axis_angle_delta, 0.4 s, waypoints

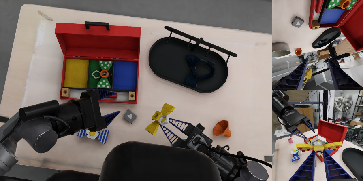R 240 -60 211, 50 86 -8, 86 -50 0, 22. L 281 96 180, 43 -61 -66, 90 33 28, 56. Camera 137 10 1222, 18 2 -98, 14 -99 0

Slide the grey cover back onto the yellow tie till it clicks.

right position: 0.0 0.0 0.0; gripper: 0.0
left position: 0.0 -0.6 -1.9; rotation: 0.56 -0.46 -0.69 26.6; gripper: 5.6
